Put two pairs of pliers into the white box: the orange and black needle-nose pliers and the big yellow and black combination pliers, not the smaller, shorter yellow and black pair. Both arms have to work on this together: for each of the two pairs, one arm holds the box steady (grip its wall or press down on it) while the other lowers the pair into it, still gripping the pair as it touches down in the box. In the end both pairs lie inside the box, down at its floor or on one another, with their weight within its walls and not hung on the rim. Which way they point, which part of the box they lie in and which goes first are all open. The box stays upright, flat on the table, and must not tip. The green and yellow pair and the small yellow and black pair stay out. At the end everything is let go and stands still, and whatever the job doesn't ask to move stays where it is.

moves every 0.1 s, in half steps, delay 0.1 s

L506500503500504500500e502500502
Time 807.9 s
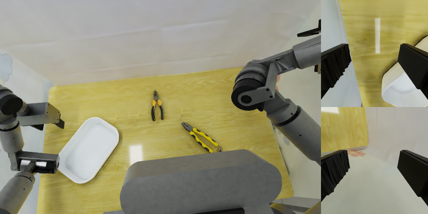C568 R605620345495584554494446584072e554599310 L391687304500600499600500509072e383670268

L521504508498514498500e505498507
L544506519499526494500e513496512
L567508528499540492500e518494518
L589510532499550490500e523490525
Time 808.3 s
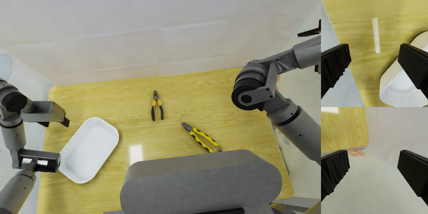C568 R605620345495584554494446584072e554599310 L398687308503600499600497495072e385669270

L607510531498558486500e531488530
L626510527498568484500e536484534
L641508520498572482500e540480537
L652508508498576480500e546476540
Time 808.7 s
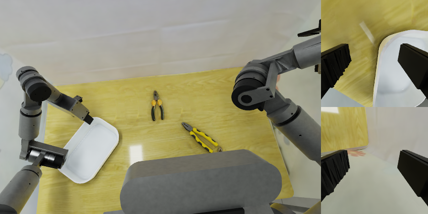C568 R605620345495584554494446584072e554599310 L423689315514599494585485450072e392666276

L657506496496578479500e550472540
L659506482494578479500e551466542
L658502472497576475500e554464538
L651502461497572473500e554462536
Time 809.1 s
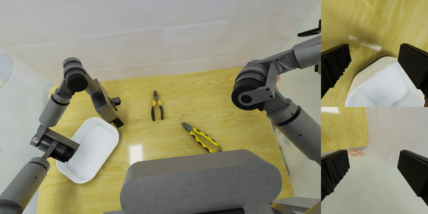C568 R605620345495584554494446584072e554599310 L458690313524595480538472412072e402659285

L642502454497568475500e556458535
L633502451497562475500e559454533
L622504456497554475500e557452529
L611504463499548478500e558450525
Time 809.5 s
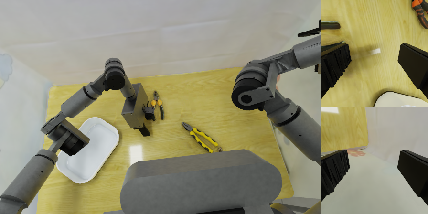C568 R605620345495584554494446584072e554599310 L490691304530589464485468407072e415650293

L602504468503542478500e558448521
L591504476503536478500e552450516
L582508487506528481500e549452512
L574506501510522481500e545454509
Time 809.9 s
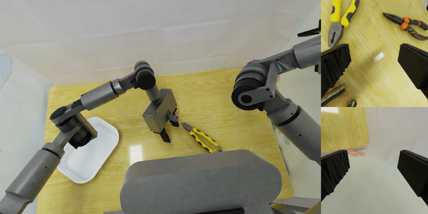C568 R605620345495584554494446584072e554599310 L512691298533584456452475416072e426639297

L565506510512520483500e544456505
L556506519512514485500e540460503
L550502524514510487500e532466502
L538502522513508489500e528472499
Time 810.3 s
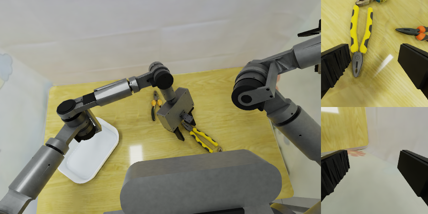C568 R605620345495584554494446584072e554599310 L527692301539582459439490421072e435630298

L530502520511506491500e520478498
L520502516509504495500e516484498
L509502509504504496500e510490499
Le504496498
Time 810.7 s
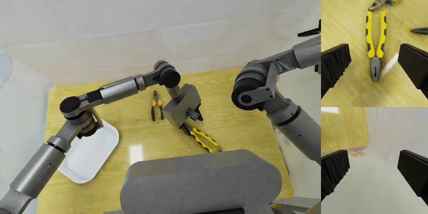C568 R605620345495584554494446584072e554599310 L533691306543583464436500423072e439626298

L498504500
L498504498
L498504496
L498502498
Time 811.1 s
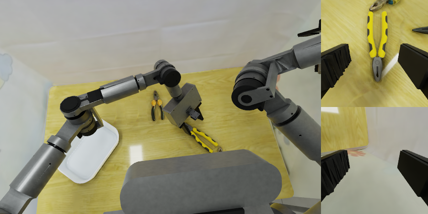C568 R605620345495584554494446584072e554599310 L534691306543583464435501424072e440625298

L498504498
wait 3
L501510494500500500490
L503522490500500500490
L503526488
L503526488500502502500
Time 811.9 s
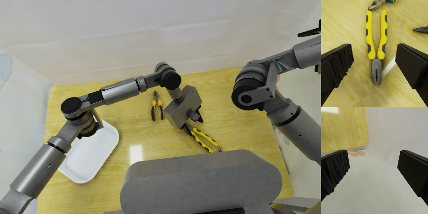C568 R605620345495584554494446584072e554599310 L534694305544582464435501424064e440626298

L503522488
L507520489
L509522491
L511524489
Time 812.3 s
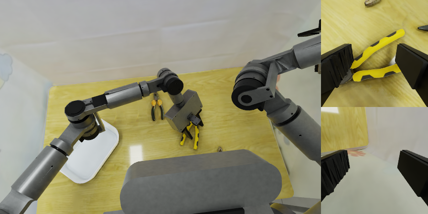C568 R605620345495584554494446584072e554599310 L536699302543583464435500424064e442629296

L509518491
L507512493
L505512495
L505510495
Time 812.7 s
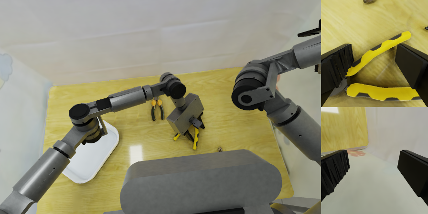C568 R605620345495584554494446584072e554599310 L537702301543583464435500424063e444630295

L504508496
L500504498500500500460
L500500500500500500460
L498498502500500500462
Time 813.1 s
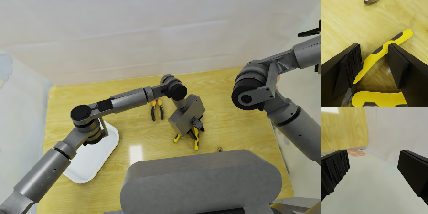C568 R605620345495584554494446584072e554599310 L539703300544582464434501424033e444631294

L498496500500500500473
L498502500500500502484
L500502500500500500484
L500502498500500500485
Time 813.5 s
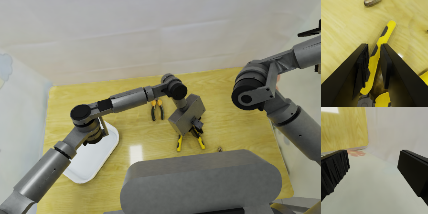C568 R605620345495584554494446584072e554599310 L539702300544582464434502425017e444630294

L498490498
L498478500
L500472502e495474511
L500472502e495472511
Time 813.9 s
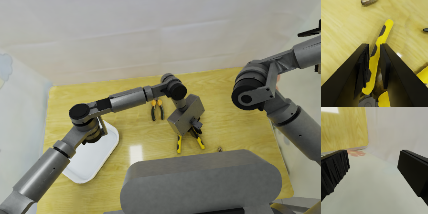C568 R605620345495584554494446584072e554599310 L538701300542583463434500425016e444629295

L498478504
L500478502
L500474500
L502470500
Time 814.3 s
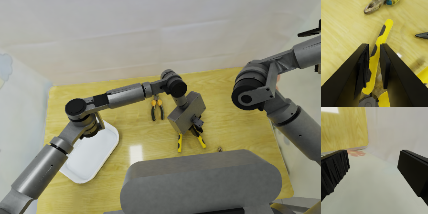C568 R605620345495584554494446584072e554599310 L538696300542583464434501425015e443626297

L502470500
L500476500
L500490502
hold
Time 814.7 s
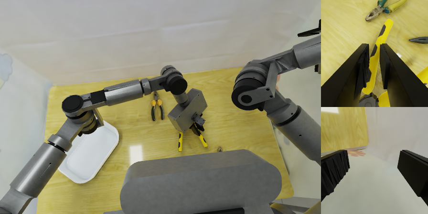C568 R605620345495584554494446584072e554599310 L538690300542583464434501425015e442623298

hold
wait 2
L504510504500490500490
L505522509500482500490
L501528508500482500490
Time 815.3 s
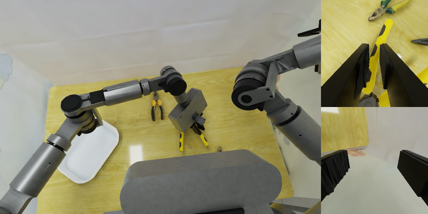C568 R605620345495584554494446584072e554599310 L539691301544583466438501422015e441623298

L501522506500486502490
L503520510500480502490
L506520515500472500490
L501518510498482500490
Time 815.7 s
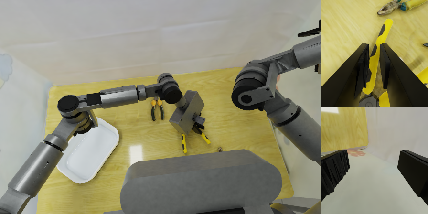C568 R605620345495584554494446584072e554599310 L540695303549583473451501413015e437625299

L498514514500480500490
L502514518500468500490
L500514520500466500490
L499512522500468502490
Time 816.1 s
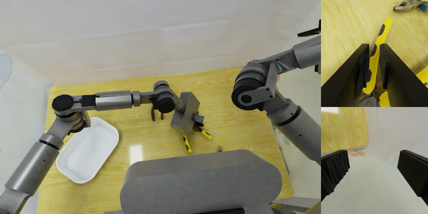C568 R605620345495584554494446584072e554599310 L540699306554583483471500404015e432626300

L498512520500468502490
L497510522502466500490
L496510514502482500490
L498510504
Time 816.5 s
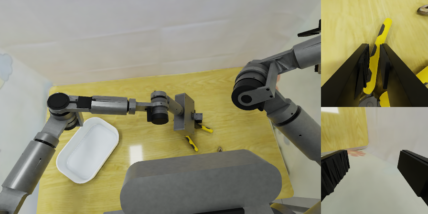C568 R605620345495584554494446584072e554599310 L540701311556583497494500400015e429626301

L500506500
L500506498
L500504500500500500517
L498502500500500500517
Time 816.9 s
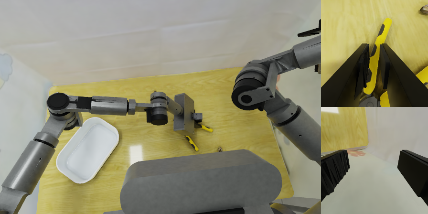C568 R605620345495584554494446584072e554599310 L540702311556583497495500400020e429626301

L498500500500500500505
hold
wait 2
L500488500
L500476500
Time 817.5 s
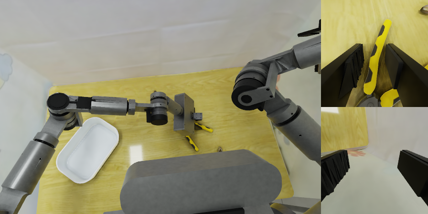C568 R605620345495584554494446584072e554599310 L540702311556583497495500400032e429626301

L500474500
L502472502
L490480503500514500540
L477488503500526500540
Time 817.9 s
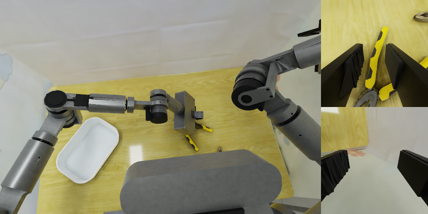C568 R605620345495584554494446584072e554599310 L540697311556583496492500400044e428624302

L481492504498520500516
L483492504500520500500
L479490504500524500500
L481492504500520500500
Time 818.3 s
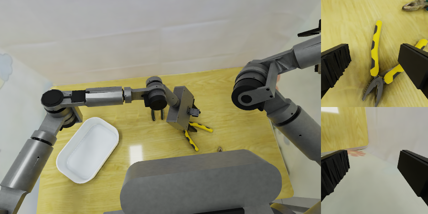C568 R605620345495584554494446584072e554599310 L536695312554583487476501403072e427623302

L485494504500518498500
L484494502500520500500
L483494504500518500500
L488494503500514500500
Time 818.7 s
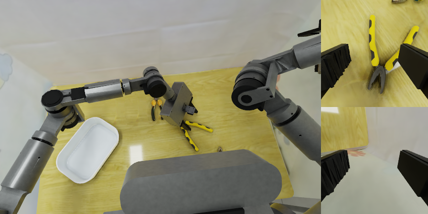C568 R605620345495584554494446584072e554599310 L531693313551583478460501409072e427624302

L490496503500512500500
L490496503500514500500
L492494503500512500500
L492494501500510498500
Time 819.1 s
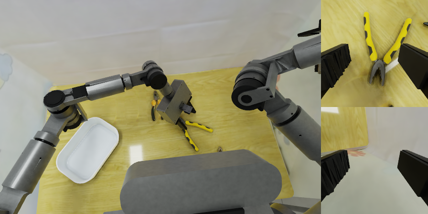C568 R605620345495584554494446584072e554599310 L528693313548583473450500413072e428623302

L492496501500510498500
L492498501500508500500
L494498501500506500500
L496498502500506500500
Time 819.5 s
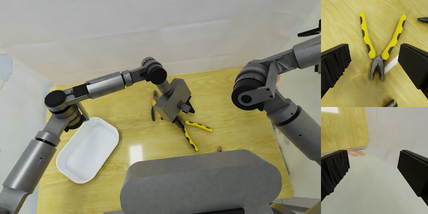C568 R605620345495584554494446584072e554599310 L526692313547583469444501417072e429623302

L496498502500506500500
L496498502500506500500
L496498502500506500500
L496498500
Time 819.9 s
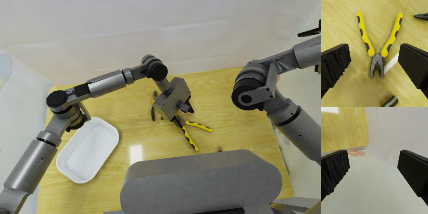C568 R605620345495584554494446584072e554599310 L525692314545583467440500420072e431623301

L498498500500504500500
L496498502500506500500
L496498504
L496498502500504500500
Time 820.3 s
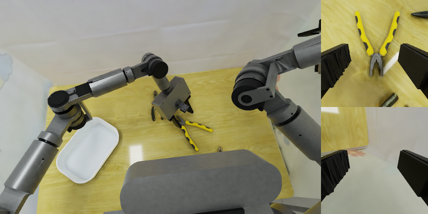C568 R605620345495584554494446584072e554599310 L524691314544583465438500422072e432623301

L496498502500506500500
L498498502500506500500
L498498500
L496498500500504500500
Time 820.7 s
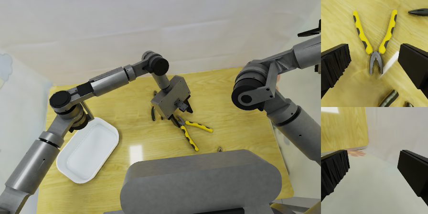C568 R605620345495584554494446584072e554599310 L523691314542583464435500424072e433622301

L496498502
hold
hold
hold
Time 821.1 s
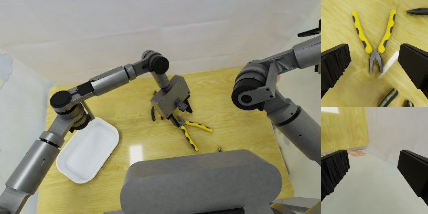C568 R605620345495584554494446584072e554599310 L523691314542583463434500425072e434622301

hold
L505510495
L509520491
L509520491500498500500
L507520489
L505518491500498500500
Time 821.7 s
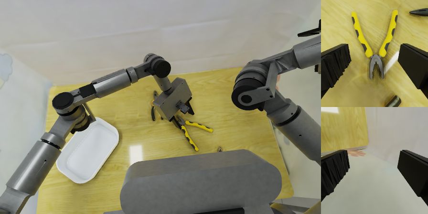C568 R605620345495584554494446584072e554599310 L525693312543583463434501425072e435623300

L507516493
L505516493500498500500
L502508496
L502508496
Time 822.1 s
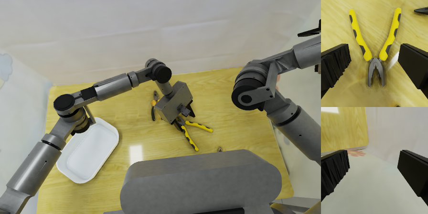C568 R605620345495584554494446584072e554599310 L526696311543583464435501424072e435625300

L504510496
L502510496
L505510495
L504510496
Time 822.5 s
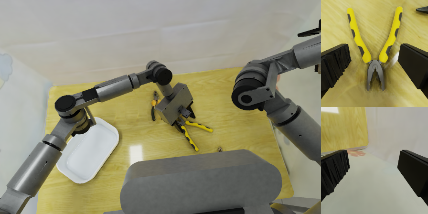C568 R605620345495584554494446584072e554599310 L527698310543583464435501424072e435626299

L502508496
L502506496
L502506496
L502506496
